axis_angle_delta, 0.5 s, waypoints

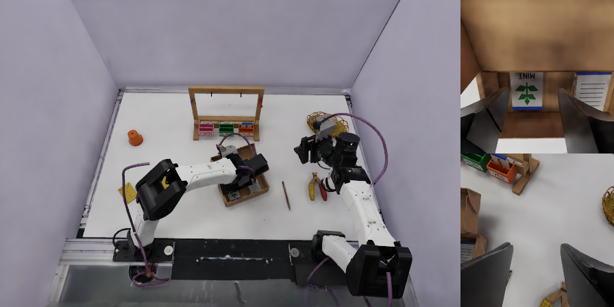R 331 -253 200, 81 40 -43, 44 -90 0, 56. L 240 -5 48, 43 15 -89, 38 -92 3, 61. Camera -149 10 974, 50 0 -87, 1 -100 1

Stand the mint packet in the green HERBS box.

right position: 0.0 0.0 0.0; rotation: 0.16 0.65 0.74 0.1; gripper: 5.7
left position: 0.0 0.7 -1.8; rotation: 0.81 0.57 -0.13 1.7; gripper: 6.1
